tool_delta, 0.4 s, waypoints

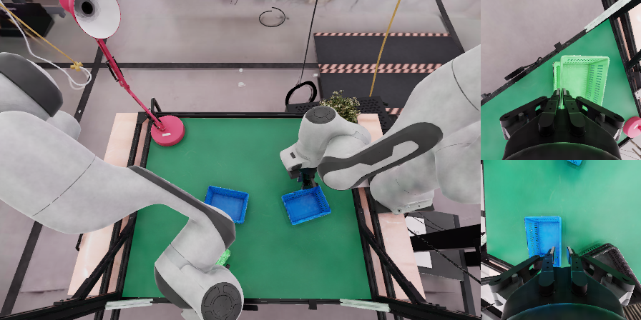R 212 810 264, 7 97 -21, -29 22 93, 25. L -94 775 -33, -18 98 10, -81 -20 55, 6. Camera 922, -1 92 40, 100 1 0

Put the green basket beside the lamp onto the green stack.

R500500500500500500501 L492497498497498500494
